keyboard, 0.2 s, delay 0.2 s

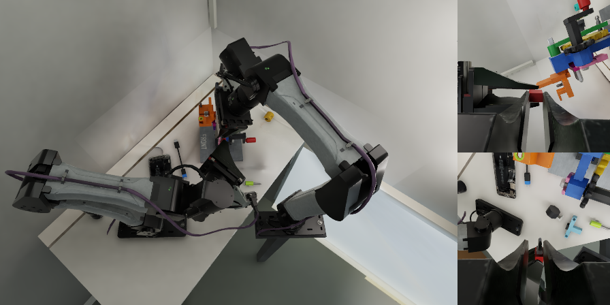R -14 605 378, -46 87 16, 87 42 25, 17. L -7 618 341, 47 26 84, -42 91 -4, 15. Camera 837, 1 88 47, 100 -1 0

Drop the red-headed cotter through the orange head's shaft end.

R> d3 r6 x1 L> x13
